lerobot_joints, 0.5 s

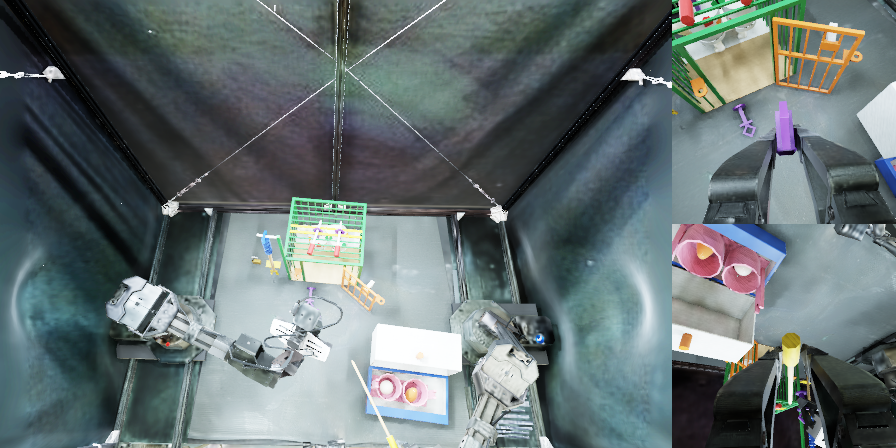R joints 52 27 -47 -25 117 -74, -293 -137 288, 37 19 -91, -45 89 0, 13. L joints -24 6 4 51 80 -98, -8 47 242, 68 -36 -63, -45 -89 3, 11. Camera -216 10 1234, 44 -1 -90, 1 -100 2
{"right_j1.pos": 52.4, "right_j2.pos": 27.4, "right_j3.pos": -46.5, "right_j4.pos": -25.3, "right_j5.pos": 117.4, "right_j6.pos": -73.7, "right_grip.pos": 22, "left_j1.pos": -23.6, "left_j2.pos": 5.6, "left_j3.pos": 4.0, "left_j4.pos": 50.8, "left_j5.pos": 80.1, "left_j6.pos": -97.7, "left_grip.pos": 19}

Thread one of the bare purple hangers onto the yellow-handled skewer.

{"right_j1.pos": 52.4, "right_j2.pos": 27.4, "right_j3.pos": -46.5, "right_j4.pos": -25.3, "right_j5.pos": 117.4, "right_j6.pos": -73.7, "right_grip.pos": 0, "left_j1.pos": -25.0, "left_j2.pos": 7.6, "left_j3.pos": 0.7, "left_j4.pos": 47.9, "left_j5.pos": 55.5, "left_j6.pos": -73.1, "left_grip.pos": 0}
